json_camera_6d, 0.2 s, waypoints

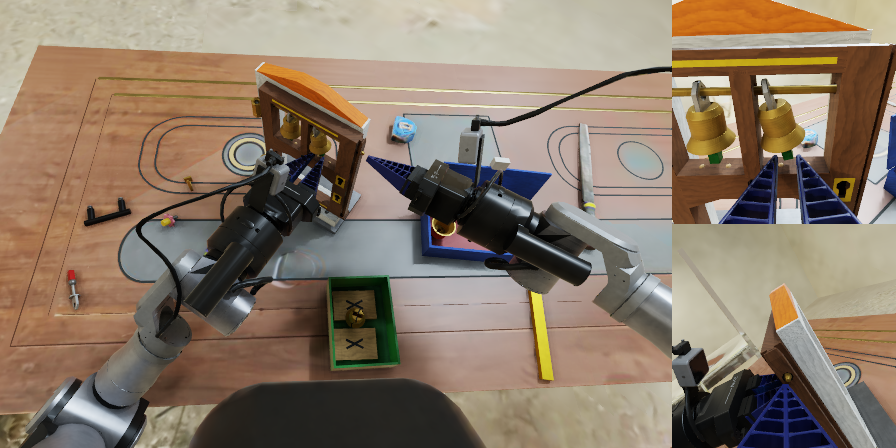R 58 -100 568, -85 -51 16, 41 -43 80, 0. L -34 -112 628, 52 -75 41, 85 51 -16, 18. Camera 723, 9 -43 -90
{"right": {"position": [0.058, -0.100, 0.568], "rotation": [0.343, -0.744, -0.573, 0.408, -0.432, 0.804], "gripper": 0.000}, "left": {"position": [-0.034, -0.112, 0.628], "rotation": [0.086, -0.429, -0.899, 0.847, 0.507, -0.161], "gripper": 0.018}}

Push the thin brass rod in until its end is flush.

{"right": {"position": [0.054, -0.103, 0.570], "rotation": [0.342, -0.744, -0.574, 0.411, -0.431, 0.803], "gripper": 0.000}, "left": {"position": [-0.030, -0.121, 0.632], "rotation": [0.090, -0.434, -0.897, 0.847, 0.507, -0.160], "gripper": 0.017}}
